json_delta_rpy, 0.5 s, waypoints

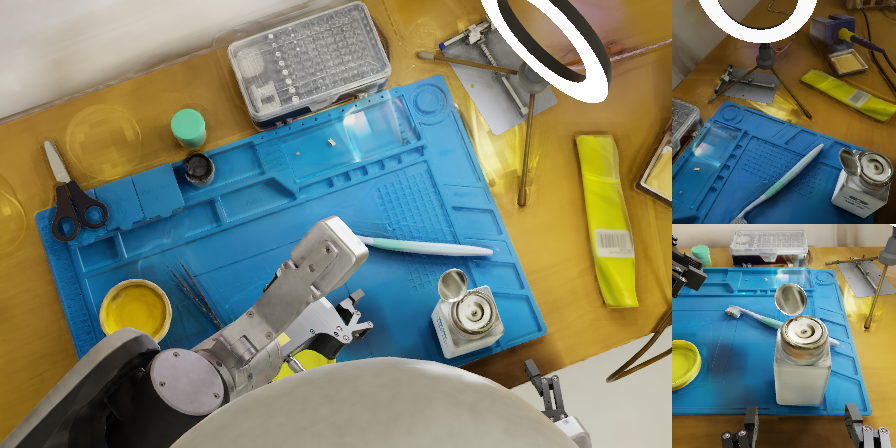R 148 -185 77, 90 1 -43, 1 -100 0, 69. L 282 -77 130, 27 -65 -71, -92 -39 0, 20. Camera 110 -8 1107, 23 -9 -97, -36 -93 0

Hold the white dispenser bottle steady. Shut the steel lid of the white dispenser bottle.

{"right": {"position": {"x": 56.0, "y": -2.9, "z": -19.4}, "rotation": {"roll": 0.2, "pitch": 4.1, "yaw": -4.4}}, "left": {"position": {"x": -0.2, "y": -0.4, "z": 0.1}, "rotation": {"roll": 0.0, "pitch": 0.0, "yaw": 0.1}}}
